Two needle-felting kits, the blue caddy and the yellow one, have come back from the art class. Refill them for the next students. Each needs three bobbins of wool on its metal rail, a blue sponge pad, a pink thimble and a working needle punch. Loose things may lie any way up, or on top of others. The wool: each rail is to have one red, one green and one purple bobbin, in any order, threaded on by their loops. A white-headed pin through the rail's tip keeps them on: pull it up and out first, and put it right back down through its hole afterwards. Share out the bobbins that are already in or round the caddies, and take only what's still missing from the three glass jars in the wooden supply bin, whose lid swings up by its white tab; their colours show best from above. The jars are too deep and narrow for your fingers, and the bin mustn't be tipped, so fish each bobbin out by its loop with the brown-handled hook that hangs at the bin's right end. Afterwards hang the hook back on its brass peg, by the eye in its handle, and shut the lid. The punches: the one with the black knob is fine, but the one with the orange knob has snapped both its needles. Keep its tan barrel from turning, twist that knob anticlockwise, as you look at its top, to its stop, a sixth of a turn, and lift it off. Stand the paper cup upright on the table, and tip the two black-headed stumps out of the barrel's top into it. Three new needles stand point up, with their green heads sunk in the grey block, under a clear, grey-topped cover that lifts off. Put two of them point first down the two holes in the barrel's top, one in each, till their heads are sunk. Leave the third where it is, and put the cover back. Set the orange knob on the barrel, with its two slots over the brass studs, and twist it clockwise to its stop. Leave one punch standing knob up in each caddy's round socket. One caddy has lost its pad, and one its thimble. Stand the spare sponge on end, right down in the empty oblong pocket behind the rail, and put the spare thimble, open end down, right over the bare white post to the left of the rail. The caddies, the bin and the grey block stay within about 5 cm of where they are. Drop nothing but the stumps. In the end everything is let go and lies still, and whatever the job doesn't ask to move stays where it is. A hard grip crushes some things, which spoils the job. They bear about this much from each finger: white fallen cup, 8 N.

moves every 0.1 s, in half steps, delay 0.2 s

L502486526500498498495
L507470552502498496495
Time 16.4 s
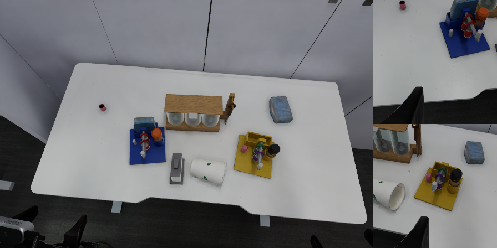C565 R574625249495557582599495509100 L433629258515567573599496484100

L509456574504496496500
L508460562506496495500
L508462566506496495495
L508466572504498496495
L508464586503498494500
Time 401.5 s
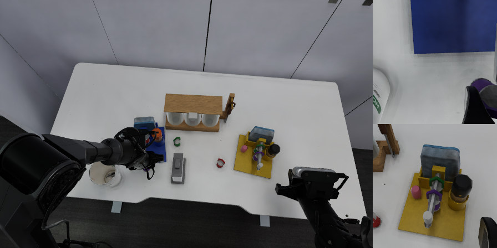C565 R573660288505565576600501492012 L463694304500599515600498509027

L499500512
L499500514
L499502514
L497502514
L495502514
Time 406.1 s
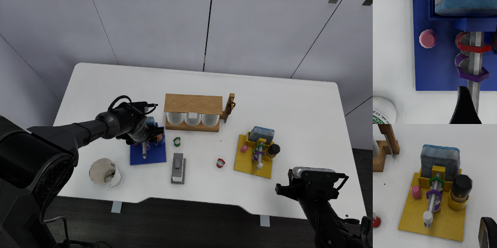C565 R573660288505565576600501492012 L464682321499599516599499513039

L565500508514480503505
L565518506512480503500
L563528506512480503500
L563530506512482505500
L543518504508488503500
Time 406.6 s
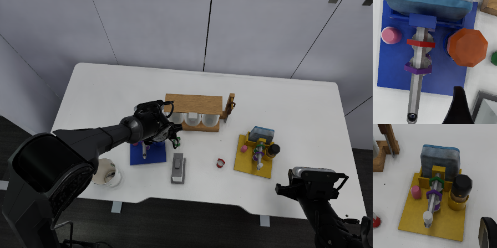C565 R573660288505565576600501492012 L478681323495597524597498526045

L534522503508490503505
L528526503506492501505
L528530503506492501500
L526528502506494501500
L524522502506496501500
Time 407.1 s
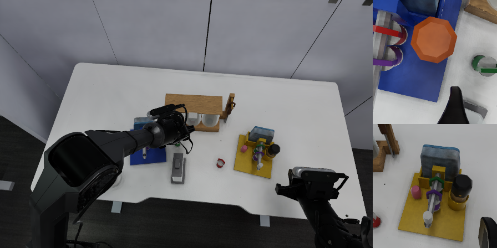C565 R573660288505565576600501492012 L486687324491595529594499535049

L522518502
L518514502504498502500
L518514502
L516512501504498502500
L516512499
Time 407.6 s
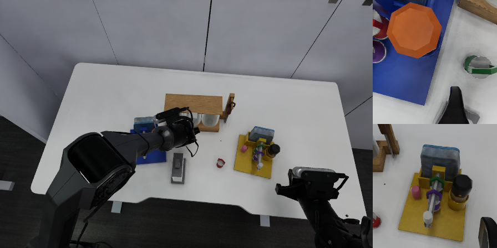C565 R573660288505565576600501492012 L489691324489595530592498538049

L512508499
L508504499
L504502500
hold
hold
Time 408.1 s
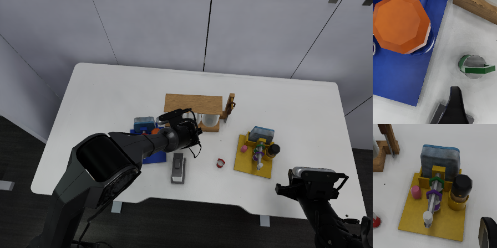C565 R573660288505565576600501492012 L491693324489594531592498540049

hold
hold
hold
hold
hold
hold
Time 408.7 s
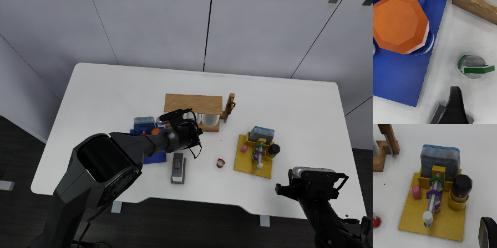C565 R573660288505565576600501492012 L492693324488594532592498539049

hold
L495518507500494500500
L491534513500492500500
L489534515500492500500
L489530517502492500500
L494526519502494498500
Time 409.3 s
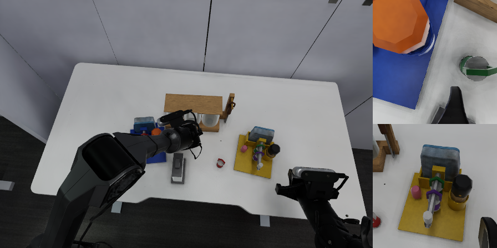C565 R573660288505565576600501492012 L491697325487594531591499541049

L496524518502494496500
L495522516502496496500
L497516514
L499516514
L499516514
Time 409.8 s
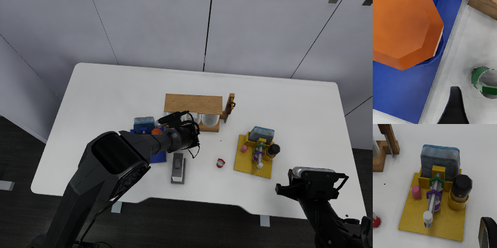C565 R573660288505565576600501492012 L489702326484594531590501544049

L499516514
L499514512
L501508512
L501504510
L501500508
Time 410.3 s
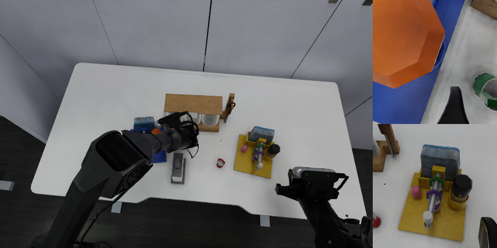C565 R573660288505565576600501492012 L488705328484594531590501545049

L503500508
L501500508
L501500506
L503500506
L501500506
L501500506
L501500506
L501500506
L501500506
L501500506
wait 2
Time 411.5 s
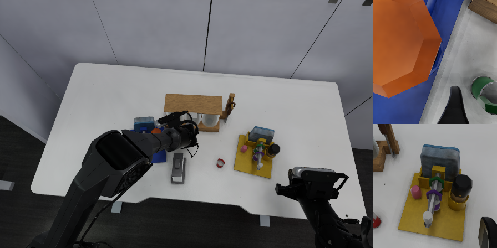C565 R573660288505565576600501492012 L488705328485594531589500545049

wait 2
L500500500500498500494
L500500500500498500494
L500500500500500500488
L502500500500500498488
L502500500500500498488
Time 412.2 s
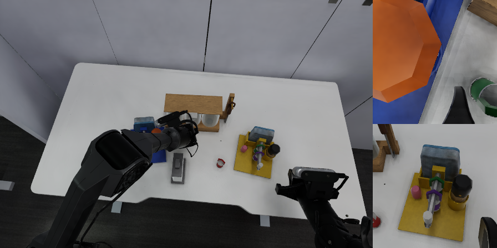C565 R573660288505565576600501492012 L488705329485594531589499545042

L500500500500500500488
L500500498500500500488
L500500498500500500488
L500500498500500500494
L500500498500500500494
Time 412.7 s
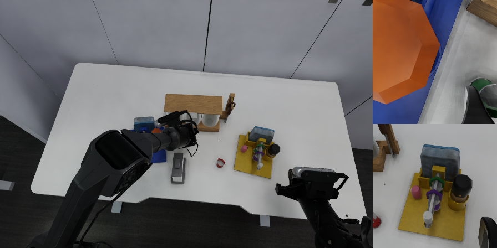C565 R573660288505565576600501492012 L489705329485594532589499545027

L500500498500498500494
L500500498500500500504
hold
hold
L500472496
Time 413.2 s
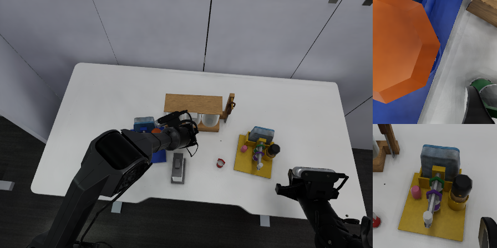C565 R573660288505565576600501492012 L489705329486594532589498545027

L500444496
L484420479496506500500
L466410461492512501500
L442414435486520501500
L429420422484524499500
L426426418482528498500
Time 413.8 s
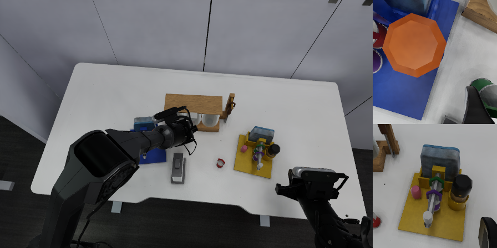C565 R573660288505565576600501492012 L487693326489594531591498540027

L428428418484530495500
L439446423486528495500
L443464429486526495500
L450478436488524495500
L463516451489520495500
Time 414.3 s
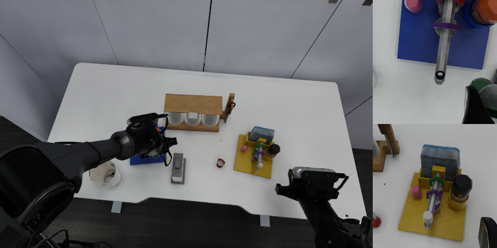C565 R573660288505565576600501492012 L471679309494598521597501523027

L473548464494514497500
L482566474496510496500
L491550485498506498500
L493546495498504498500
L496544500
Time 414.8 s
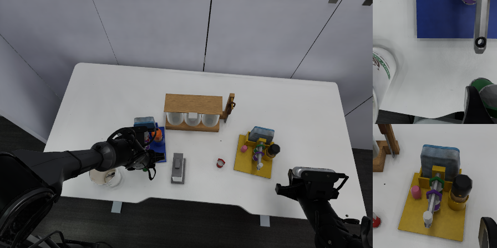C565 R573660288505565576600501492012 L464684300498599516599500512028

L494546501498502498500
L494542501
L496534500
L496526500
L496518504
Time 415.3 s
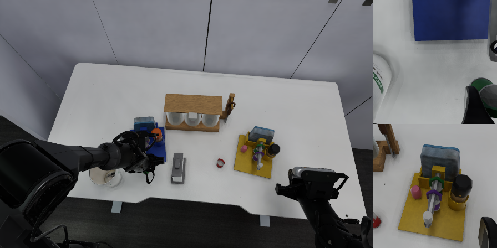C565 R573660288505565576600501492012 L463692300500599515600499509028

L495510509
L497506512
L500502518
L501502516
L499502510
